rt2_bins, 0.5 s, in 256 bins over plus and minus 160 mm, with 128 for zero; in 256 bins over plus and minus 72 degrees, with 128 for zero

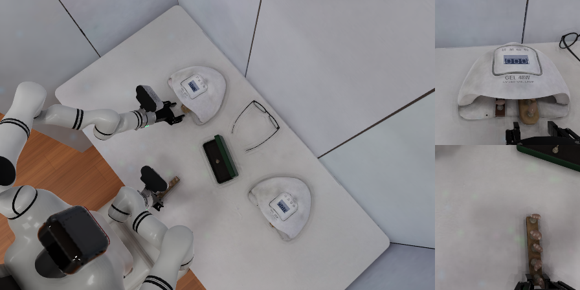R 198 40 17, 17 1 -99, 9 -100 1, 18. L 452 239 42, 65 -7 -76, -10 -100 1, 48. Camera 316 -148 1335, 13 15 -98, 76 -64 0

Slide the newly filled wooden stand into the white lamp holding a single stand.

0 151 68 140 128 128 125 255 128 128 128 128 128 128 66
